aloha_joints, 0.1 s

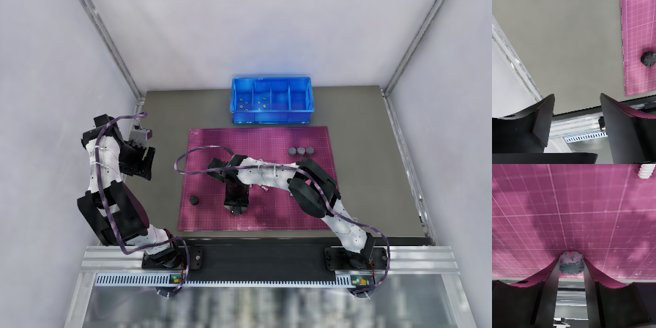R joints 61 131 102 -59 -1 66, 174 93 17, -1 6 -100, -8 -100 -5, 30. L joints 25 86 74 -67 11 39, 258 418 146, 23 -8 -97, -26 -97 2, 62. Camera -156 14 957, 48 4 -88, 1 -100 -4
[0.438, 1.508, 1.288, -1.174, 0.184, 0.685, 0.73, 1.070, 2.278, 1.774, -1.035, -0.010, 1.153, 0.36]

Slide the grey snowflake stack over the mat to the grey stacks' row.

[0.438, 1.508, 1.288, -1.174, 0.184, 0.685, 0.74, 1.047, 2.202, 1.663, -1.042, 0.023, 1.105, 0.28]
